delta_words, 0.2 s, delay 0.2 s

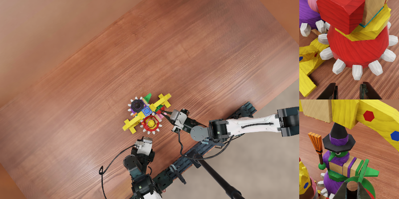R 61 1056 40, -85 27 45, 46 -2 89, 8. L -20 1175 -77, 15 61 78, 98 3 -21, 19. Camera 1273, 0 100 9, 100 0 0

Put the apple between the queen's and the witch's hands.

R left 29 up 4 away 16 cw 2 tipleft 2 close 8 L right 7 down 12 near 6 tipnear 1 cw 2 tipright 1 open 1
